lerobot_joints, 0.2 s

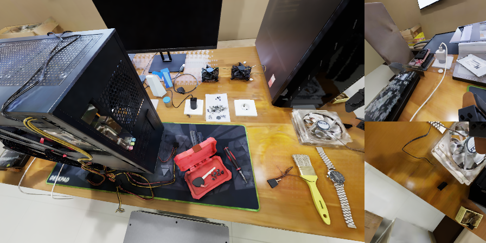R joints 121 -15 8 58 -106 -69 18, 576 -577 110, 23 20 -95, -97 8 -22, 32, tips -96 -78 145, -92 -109 148, -68 -126 146, -37 -90 42, -19 -109 35. L joints -62 -59 -140 114 -111 -59 -65, 510 471 113, 53 48 -70, 82 -51 27, 97, tips -95 63 158, -137 165 150, -113 186 147, -37 90 43, -19 109 34. Camera 283 -124 499, 51 17 -84, 12 -98 -12
{"right_j1.pos": 120.6, "right_j2.pos": -14.6, "right_j3.pos": 8.4, "right_j4.pos": 58.1, "right_j5.pos": -106.3, "right_j6.pos": -68.7, "right_j7.pos": 18.0, "right_grip.pos": 22, "right_thumb_x.pos": -95.8, "right_thumb_y.pos": -78.0, "right_thumb_z.pos": 144.9, "right_index_x.pos": -91.6, "right_index_y.pos": -109.0, "right_index_z.pos": 148.1, "right_middle_x.pos": -67.7, "right_middle_y.pos": -126.1, "right_middle_z.pos": 146.3, "right_ring_x.pos": -37.3, "right_ring_y.pos": -90.1, "right_ring_z.pos": 41.7, "right_little_x.pos": -18.9, "right_little_y.pos": -108.7, "right_little_z.pos": 34.6, "left_j1.pos": -61.7, "left_j2.pos": -58.7, "left_j3.pos": -140.2, "left_j4.pos": 114.5, "left_j5.pos": -110.7, "left_j6.pos": -59.4, "left_j7.pos": -64.6, "left_grip.pos": 64, "left_thumb_x.pos": -95.3, "left_thumb_y.pos": 63.3, "left_thumb_z.pos": 157.5, "left_index_x.pos": -136.8, "left_index_y.pos": 165.0, "left_index_z.pos": 150.3, "left_middle_x.pos": -113.1, "left_middle_y.pos": 186.0, "left_middle_z.pos": 147.1, "left_ring_x.pos": -36.9, "left_ring_y.pos": 90.4, "left_ring_z.pos": 42.5, "left_little_x.pos": -18.9, "left_little_y.pos": 109.1, "left_little_z.pos": 33.9}

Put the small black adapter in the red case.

{"right_j1.pos": 120.8, "right_j2.pos": -19.1, "right_j3.pos": 7.8, "right_j4.pos": 41.6, "right_j5.pos": -111.8, "right_j6.pos": -70.8, "right_j7.pos": 30.5, "right_grip.pos": 21, "right_thumb_x.pos": -96.0, "right_thumb_y.pos": -78.0, "right_thumb_z.pos": 144.8, "right_index_x.pos": -91.3, "right_index_y.pos": -108.6, "right_index_z.pos": 148.0, "right_middle_x.pos": -67.3, "right_middle_y.pos": -125.5, "right_middle_z.pos": 146.2, "right_ring_x.pos": -37.4, "right_ring_y.pos": -90.5, "right_ring_z.pos": 42.1, "right_little_x.pos": -19.2, "right_little_y.pos": -109.1, "right_little_z.pos": 34.5, "left_j1.pos": -61.7, "left_j2.pos": -58.7, "left_j3.pos": -140.2, "left_j4.pos": 114.5, "left_j5.pos": -110.7, "left_j6.pos": -59.4, "left_j7.pos": -64.6, "left_grip.pos": 64, "left_thumb_x.pos": -95.2, "left_thumb_y.pos": 63.3, "left_thumb_z.pos": 157.5, "left_index_x.pos": -136.6, "left_index_y.pos": 164.7, "left_index_z.pos": 150.4, "left_middle_x.pos": -113.4, "left_middle_y.pos": 186.4, "left_middle_z.pos": 146.9, "left_ring_x.pos": -37.0, "left_ring_y.pos": 90.6, "left_ring_z.pos": 42.6, "left_little_x.pos": -18.9, "left_little_y.pos": 109.2, "left_little_z.pos": 34.0}
